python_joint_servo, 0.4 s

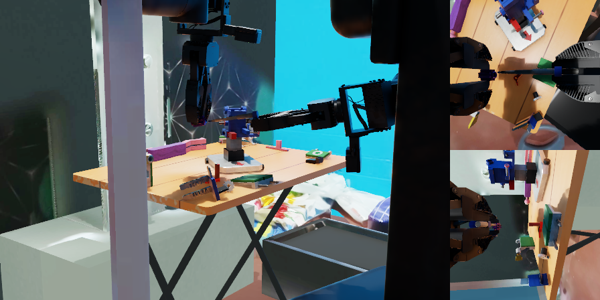R joints -24 -34 109 -109 162 15 66, 204 80 131, 80 57 -20, -58 82 0, 11. L joints -41 55 -69 -131 -41 16 -91, 310 161 138, 4 3 -100, -58 82 0, 20. Camera -696 858 311, 78 -60 -20, -61 -79 0
right.servo_j([-0.422, -0.598, 1.906, -1.900, 2.825, 0.260, 1.144])
right.gripper.move(0.011)
left.servo_j([-0.722, 0.963, -1.208, -2.279, -0.721, 0.272, -1.591])
left.gripper.move(0.020)

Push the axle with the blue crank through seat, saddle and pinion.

right.servo_j([-0.441, -0.599, 1.940, -1.911, 2.834, 0.272, 1.164])
right.gripper.move(0.000)
left.gripper.move(0.000)
